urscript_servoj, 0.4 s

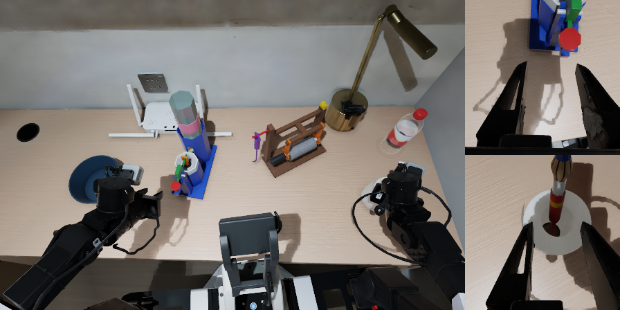R joints -3 57 -30 13 -23 21, 214 -399 148, 61 -43 -67, -54 -84 5, 35. L joints -25 69 -55 25 8 -8, 263 217 207, 64 -25 -72, -29 -95 7, 35. Camera 1 15 851, 47 -1 -88, -12 -99 -5
servoj([-0.0582, 0.9889, -0.5294, 0.2310, -0.4100, 0.3591]) # right
rq_move(167) # right
servoj([-0.4327, 1.2077, -0.9612, 0.4345, 0.1309, -0.1452]) # left
rq_move(166) # left

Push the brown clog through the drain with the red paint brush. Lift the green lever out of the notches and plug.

servoj([-0.0660, 1.0235, -0.5601, 0.2506, -0.4151, 0.3689]) # right
rq_move(169) # right
servoj([-0.5523, 1.5392, -1.3244, 0.6310, 0.2210, -0.1760]) # left
